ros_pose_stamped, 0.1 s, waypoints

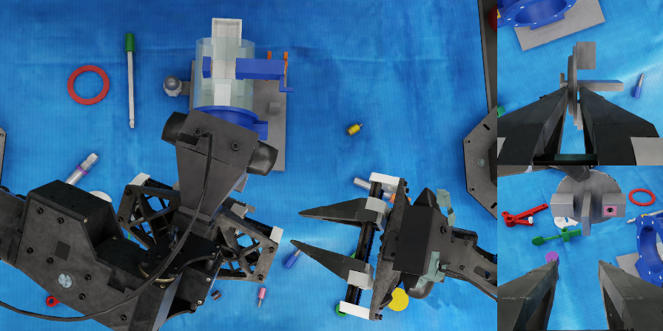R -123 -79 256, 24 90 -36, 97 -26 0, 25. L -93 17 278, 46 -20 -87, -36 -93 3, 3. Camera -168 -2 809, 21 -2 -98, 1 -100 2
right_pose: {position: {x: -0.1232, y: -0.0788, z: 0.2558}, orientation: {x: -0.656, y: -0.501, z: -0.448, w: 0.345}}
right_gripper: {position: 0.0251}
left_pose: {position: {x: -0.0932, y: 0.0173, z: 0.2777}, orientation: {x: 0.950, y: -0.176, z: 0.252, w: 0.060}}
left_gripper: {position: 0.0027}

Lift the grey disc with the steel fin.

right_pose: {position: {x: -0.1190, y: -0.0724, z: 0.2618}, orientation: {x: -0.655, y: -0.482, z: -0.463, w: 0.352}}
right_gripper: {position: 0.0241}
left_pose: {position: {x: -0.0938, y: 0.0178, z: 0.2818}, orientation: {x: 0.947, y: -0.183, z: 0.255, w: 0.066}}
left_gripper: {position: 0.0000}
